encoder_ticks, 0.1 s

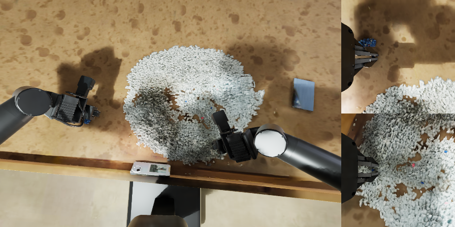R joints -59 -68 92 -120 -122 47 -53, 270 -240 19, 5 2 -100, 38 -92 0, 21. L joints -56 62 -76 -95 112 62 40, 389 313 18, 10 -3 -99, -26 -97 0, 7. Camera 252 -27 762, 19 0 -98, 3 -100 1
1379,1274,3096,678,664,2586,1440,21,1408,2751,1180,969,3328,2750,2499,7

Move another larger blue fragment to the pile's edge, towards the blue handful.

1381,1268,3095,681,679,2588,1468,21,1408,2751,1180,969,3328,2750,2499,0
